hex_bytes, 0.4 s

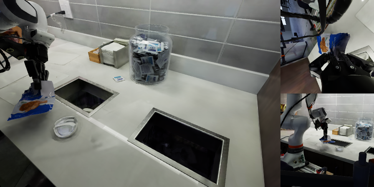R -386 312 439, 19 68 -71, -18 73 65, 19. Camera 399, 1 61 79, 100 -2 0

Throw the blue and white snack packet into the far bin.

4EF5CF9C5800713729C64
